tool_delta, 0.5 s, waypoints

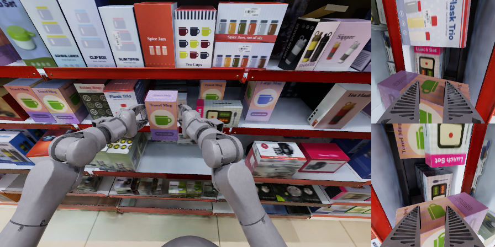R -22 408 530, -34 33 88, -3 93 -36, 60. L -179 407 534, 30 34 89, 1 -93 36, 59. Camera 585, 0 66 75, 100 0 0

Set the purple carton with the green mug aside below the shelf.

R507530502500497499499 L479469513500498501501
